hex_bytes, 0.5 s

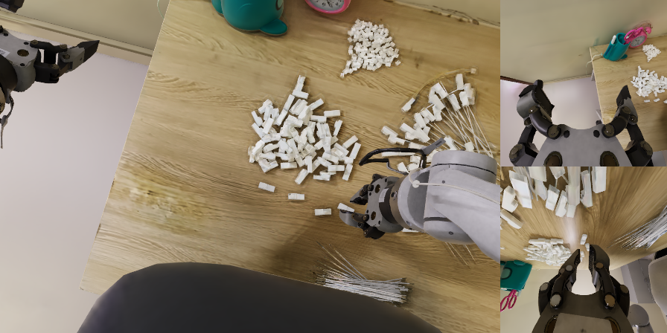R 163 997 113, -35 93 5, -18 -1 -98, 15. L -253 768 321, 30 59 75, 92 2 -38, 121. Camera 1041, 0 98 18, 100 0 0

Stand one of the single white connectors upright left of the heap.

8247DD871922831AAADE38008008008007FE80A000
